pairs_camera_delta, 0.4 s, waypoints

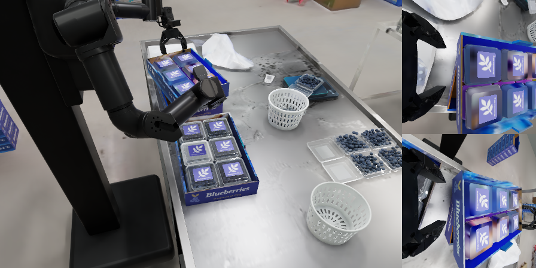R -19 -114 1279, -28 19 94, 89 -32 33, 103. L -141 -432 1611, 19 91 37, -89 32 -33, 103. Camera 894, 0 -72 -69

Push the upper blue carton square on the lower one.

R: position x=-3 y=-5 z=+7 rotation rx=+0.0 ry=-0.2 rz=+0.2 | L: position x=+6 y=+7 z=-5 rotation rx=+0.1 ry=+0.0 rz=-0.1
